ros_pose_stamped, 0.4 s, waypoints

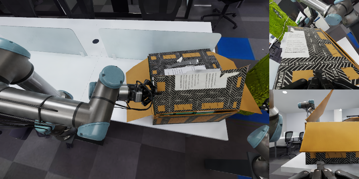R 341 -624 83, -22 98 0, 98 22 0, 0. L 226 11 329, 34 -81 -48, -78 4 -62, 0. Camera -62 20 879, 46 18 -87, 19 -98 -10
right_pose: {position: {x: 0.3415, y: -0.6242, z: 0.0835}, orientation: {x: -0.442, y: -0.551, z: -0.441, w: 0.554}}
right_gripper: {position: 0.0000}
left_pose: {position: {x: 0.2258, y: 0.0106, z: 0.3293}, orientation: {x: 0.478, y: -0.714, z: 0.502, w: 0.097}}
left_gripper: {position: 0.0000}

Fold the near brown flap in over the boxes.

right_pose: {position: {x: 0.3415, y: -0.6241, z: 0.0835}, orientation: {x: -0.441, y: -0.551, z: -0.442, w: 0.554}}
right_gripper: {position: 0.0003}
left_pose: {position: {x: 0.2436, y: 0.0099, z: 0.3003}, orientation: {x: 0.495, y: -0.740, z: 0.447, w: 0.086}}
